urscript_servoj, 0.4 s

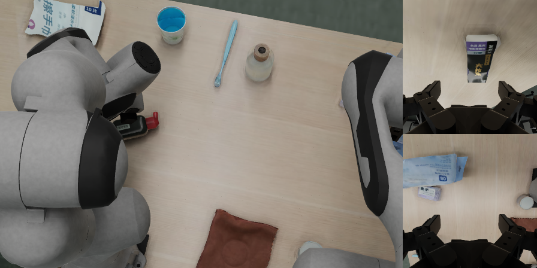R joints -1 -40 0 -152 0 112 46, 334 -251 314, -1 0 -100, -100 3 1, 85. L joints 22 -12 -15 -169 49 134 -13, 244 387 101, -25 56 -79, -92 -40 0, 85. Camera -133 1 1334, 32 7 -94, 22 -98 0
servoj([-0.0137, -0.6935, 0.0060, -2.6570, 0.0070, 1.9573, 0.8022]) # right
rq_move(0) # right
servoj([0.3874, -0.2027, -0.2603, -2.9452, 0.8588, 2.3342, -0.2288]) # left
rq_move(0) # left

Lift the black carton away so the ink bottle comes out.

halt
